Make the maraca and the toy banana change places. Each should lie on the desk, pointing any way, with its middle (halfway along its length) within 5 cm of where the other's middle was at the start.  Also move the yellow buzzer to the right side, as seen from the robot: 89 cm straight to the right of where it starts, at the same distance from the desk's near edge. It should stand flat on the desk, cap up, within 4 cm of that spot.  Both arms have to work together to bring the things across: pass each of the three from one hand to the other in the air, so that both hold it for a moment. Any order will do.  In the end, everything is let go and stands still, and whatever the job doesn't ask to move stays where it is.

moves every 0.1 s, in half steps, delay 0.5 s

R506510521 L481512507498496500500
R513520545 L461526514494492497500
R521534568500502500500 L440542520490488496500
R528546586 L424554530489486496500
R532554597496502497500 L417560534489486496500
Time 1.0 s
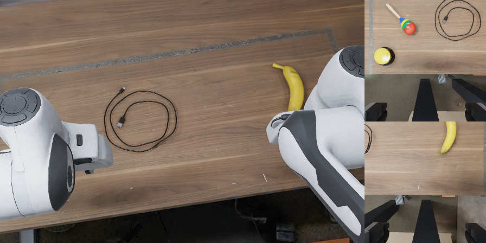C565 R566710331499600498599501515078e583623219 L441709312500600499599500515078e460622200

R526546575494500497500 L436546530490492498500
R525546577494500497500 L438548530490492498500
R525546581 L436548532490492498500
R529548590 L425554534490490498500
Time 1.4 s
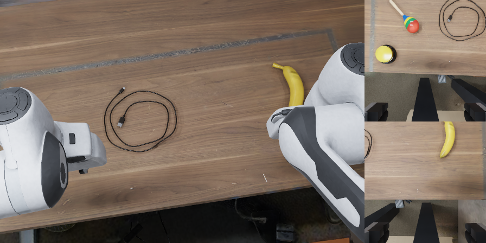C565 R566711335499600501599501514078e582622222 L437711313502600497598499519077e459621203

R526542575 L436546528492492499500
R527548578496500497500 L434550529490492498500
R527550582 L432554529490492498500
R529554590 L424560532490490498500
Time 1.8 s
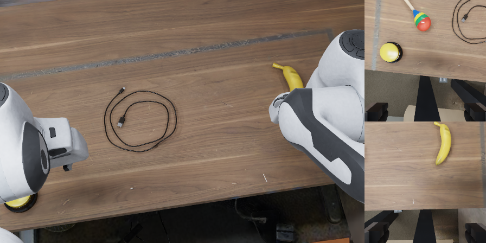C565 R569718347499600500599501511078e580617238 L426719316505599491596498527077e456617217

R526546573 L436550528492492499500
R525552577 L434556527490492498500
R525556579496500499500 L434558529490490496500
R528560588 L429564533490488496500
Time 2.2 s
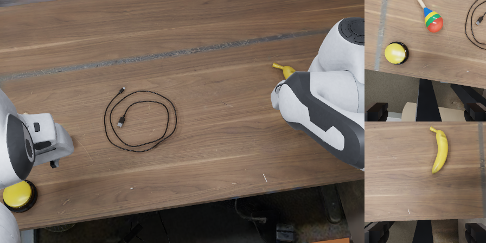C565 R572722356499600500599501510078e579616250 L419724319507599488595497533077e453616227

R522550573 L442554529492492497500
R521556577 L442560529493490495500
R521560579500500502500 L442564531493490495500
R522564587 L436570532491486494500
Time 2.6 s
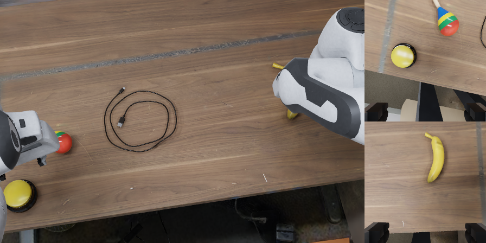C565 R575728367500600500600500509078e578617264 L409732322509598483592498539077e448617240

R518554570 L447556527495490495500
R518560570498500502500 L449562526493490495500
R517560566 L453562524493490495500
R517560566 L455562523493490495500
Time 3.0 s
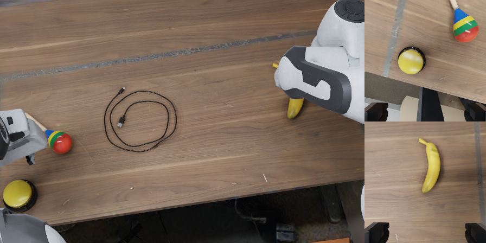C565 R578734376501600500600499509078e577620276 L400740325511597478590499544077e443620252

R514548551 L466548519495494495500
R513548545500500502500 L473544516497494495500
R510544536 L479538515497494495500
R508540534 L482534511497494495500
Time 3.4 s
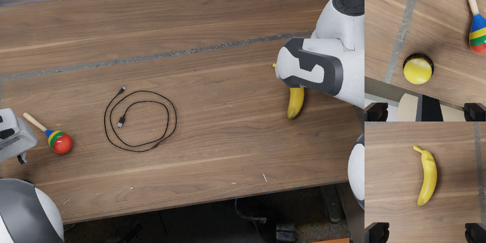C565 R581741385501600500600499507078e577624287 L393748327514596475587500550077e438624262

R507538530 L484532509497496495500
R508534526 L486528508499496496500
R506532521 L489526506
R505532517 L493524505499496496500
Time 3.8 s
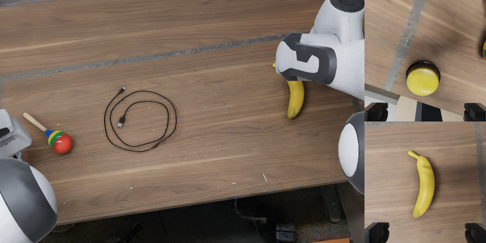C565 R583747391501600500600499507078e577628294 L389754329516595473585501553077e435628269

R504532515 L493524505
R504532515500500502500 L495524505498496498500
R502526513 L495518503
R502520511 L497514504
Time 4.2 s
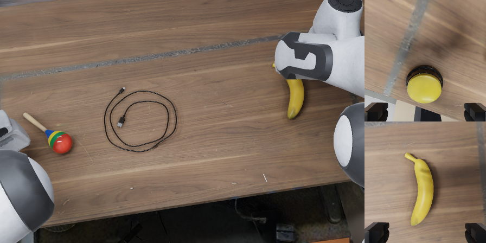C565 R583750394501600499600499506078e577631298 L387758330518594472584501555077e433631272

R502516511 L497508504
R503512509 L497506504
R503512509 L497504504
R503512507 L498504502
